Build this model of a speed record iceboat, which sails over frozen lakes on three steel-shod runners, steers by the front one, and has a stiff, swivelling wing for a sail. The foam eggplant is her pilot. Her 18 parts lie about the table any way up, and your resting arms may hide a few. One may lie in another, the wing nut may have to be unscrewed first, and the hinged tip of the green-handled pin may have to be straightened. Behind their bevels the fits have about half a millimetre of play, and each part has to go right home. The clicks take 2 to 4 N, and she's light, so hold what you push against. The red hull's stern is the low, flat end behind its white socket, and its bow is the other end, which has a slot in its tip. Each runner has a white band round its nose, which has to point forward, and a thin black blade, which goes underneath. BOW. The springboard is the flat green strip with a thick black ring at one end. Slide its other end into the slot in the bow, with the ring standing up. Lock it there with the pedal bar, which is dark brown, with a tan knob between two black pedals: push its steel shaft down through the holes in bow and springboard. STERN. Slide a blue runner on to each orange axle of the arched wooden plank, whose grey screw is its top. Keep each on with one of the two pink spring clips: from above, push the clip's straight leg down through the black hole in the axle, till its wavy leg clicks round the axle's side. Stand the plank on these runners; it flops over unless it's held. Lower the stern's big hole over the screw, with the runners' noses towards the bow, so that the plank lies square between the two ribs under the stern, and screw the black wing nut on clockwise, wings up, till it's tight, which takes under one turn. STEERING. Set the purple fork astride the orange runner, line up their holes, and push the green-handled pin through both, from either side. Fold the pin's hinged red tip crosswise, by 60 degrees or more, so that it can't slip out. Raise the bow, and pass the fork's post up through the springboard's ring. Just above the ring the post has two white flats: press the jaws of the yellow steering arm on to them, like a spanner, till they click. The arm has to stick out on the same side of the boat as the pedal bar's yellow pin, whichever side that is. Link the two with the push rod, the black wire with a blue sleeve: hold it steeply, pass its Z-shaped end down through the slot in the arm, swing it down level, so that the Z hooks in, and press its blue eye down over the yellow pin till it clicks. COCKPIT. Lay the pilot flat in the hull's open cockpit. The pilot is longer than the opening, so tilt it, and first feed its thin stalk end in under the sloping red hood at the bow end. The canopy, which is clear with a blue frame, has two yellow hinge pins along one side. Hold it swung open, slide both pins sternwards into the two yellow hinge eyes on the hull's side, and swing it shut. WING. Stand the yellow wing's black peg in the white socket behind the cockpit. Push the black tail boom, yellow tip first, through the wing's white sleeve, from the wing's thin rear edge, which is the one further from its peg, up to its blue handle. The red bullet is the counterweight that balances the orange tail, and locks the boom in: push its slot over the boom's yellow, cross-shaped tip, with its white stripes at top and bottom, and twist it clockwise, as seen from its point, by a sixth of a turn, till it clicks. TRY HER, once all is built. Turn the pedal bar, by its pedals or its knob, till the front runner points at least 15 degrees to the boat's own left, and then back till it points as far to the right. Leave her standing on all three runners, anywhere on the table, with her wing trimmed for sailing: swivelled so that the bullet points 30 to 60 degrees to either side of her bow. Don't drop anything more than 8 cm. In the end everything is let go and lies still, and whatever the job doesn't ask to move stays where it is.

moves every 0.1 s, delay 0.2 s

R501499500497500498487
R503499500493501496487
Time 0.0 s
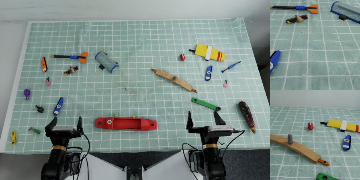C569 R571688299499518598600491503103 L425701294502538592600498499104

R505500499488501492480
R507500498484501489485
R507503497481500487481
R508506497480500487487
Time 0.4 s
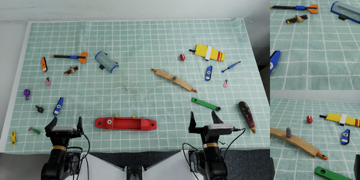C569 R572689298500527596599488503079 L425701294502538592600498499104

R508509495480499487480
R507511494480498489485
R505513493480497490493
R505513492480497490500
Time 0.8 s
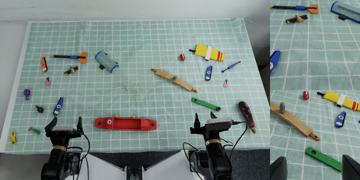C569 R574692297504547588597476508053 L425701294501538592600498499104

R505514492479495490500
R505515491479494490500
R504515491481494492500
R503513492485495494500
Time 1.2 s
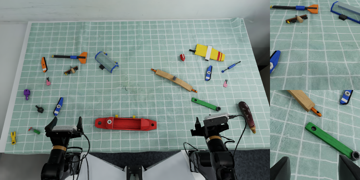C569 R576698293507568573593470519049 L425701294501538592600498499104

R502511494488495496500
R501508496490496497500
R501503499494497498500
R501503499495498499500
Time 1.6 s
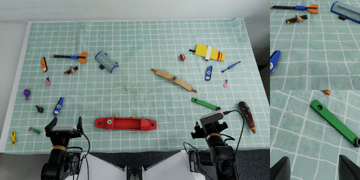C569 R576703291508577563590468529049 L425701294502538592600498499104

R501504499495498499500
R500505498495498499500
R500506498495498499500
R500504499496499500500
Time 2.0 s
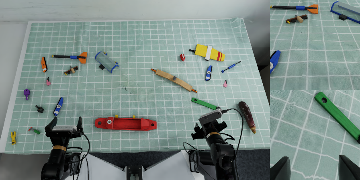C569 R577705290508581558589468533049 L425701294502538592600498499104

R500502499497499500500
hold
hold
hold
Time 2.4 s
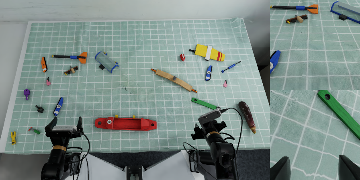C569 R576706289507582556588468535049 L425701294501538592600498499104

hold
hold
hold
R500499501
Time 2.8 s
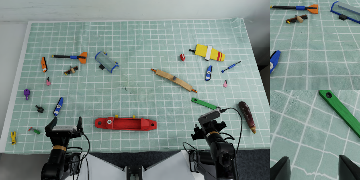C569 R576706289507583555588469535049 L425701294501538592600498499104

R500499501
hold
R501493504497497498500 L500489504501501503491
R502488506494494497500 L501478509501503506491
R503485510491491496492 L505466517503506509488
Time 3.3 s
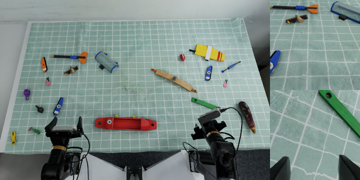C569 R577706289507584555588469536049 L425701294501539592600498499101

R504487511490489496492 L510457523506509511492
R503489512489489497500 L513457525507510511500
R504492514489487498500 L519461526507512511491
R506494516489486498500 L524466526506514511491
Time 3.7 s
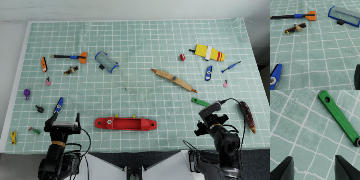C569 R578700293506589546582470549042 L427692299504538593599509492088

R506496514490487499500 L524471523505513509495
R507499516490486500493 L529475523505514508492
R508502519490485501493 L534479523504516507492
R507503516492487501500 L531483519504514506500
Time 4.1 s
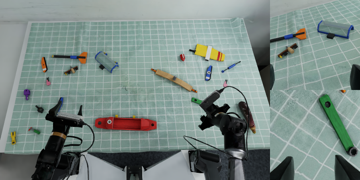C569 R580699298502593536574474562040 L433684306512536593596520480077

R509507518492486502500 L534486517503515506500
R512512520491484504500 L538489516502517506500
R510510517493486503500 L533491513502514504500
R512515519494485505500 L536494511501515503500
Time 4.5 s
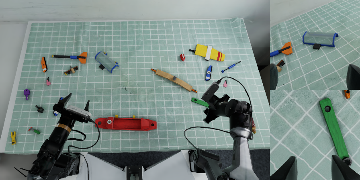C569 R584701306494597524563485577035 L444681312526536589588528462072

R514520521494484506500 L539497510500517503500
R512519517495486505500 L534497508499515502500
R510524515496487506500 L534500506499516501500
R509528515497487506500 L536503504497517501500
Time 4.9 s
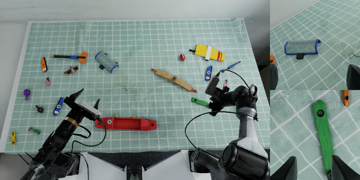C569 R588706313486598517552493585035 L454682314537539585581532451072

R509528515498488506500 L536504502497516501500
R505524511500492504500 L538507499495517502500
R501520508501496502500 L539511497494517502500
R499513505 L533508497495514500500
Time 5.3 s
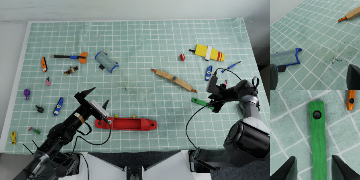C569 R591715317477597509540501592035 L464684315549542576569534436072

R499507502 L533511494495515501500
R498504499 L535515492493516502500
R497503498 L530511493494513501500
R497502498 L530514490494514502500
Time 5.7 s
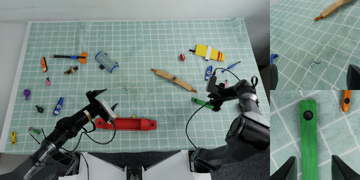C569 R592719319476597510538499593035 L476691313561551561554530422072

R497502497 L532517487493515502500
R497502497 L527514489493513501500
R498501498 L527516487492513502500
L528519484491515503500
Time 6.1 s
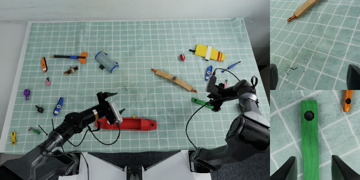C569 R592719319476597510538500593035 L484696310567556549541526413072

L524516486493512502500
L523519483492513503500
L524521481491514503500
L520518484492512503500
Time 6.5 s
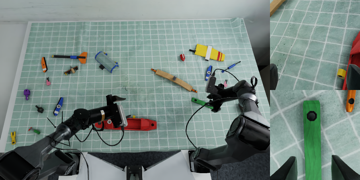C569 R591720318475597509538501593035 L492703304571563532526519405072

L520520481491512503500
L520521480491512503500
L518519481492511503500
L516517483493510503500
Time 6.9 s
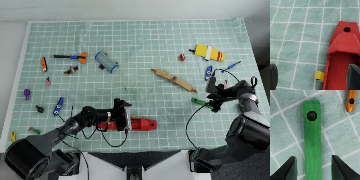C569 R591720318475597509538501593035 L498711298571569515511510401072

L514515486494508502500
L513513489494507502500
L511511491495505502500
L510509492496505501500
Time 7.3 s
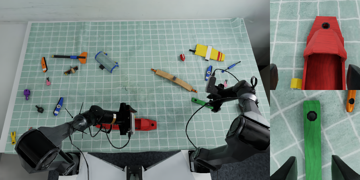C569 R591720318475597509538501593035 L501717292569572503500503400072

L508506494497503501500
L508505496
L509505498
L510506499499501499500
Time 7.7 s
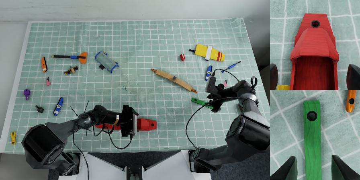C569 R591720318475597509538501593035 L503720290568573498497500400072

L510505501
L509503502
L507501502
L505500502
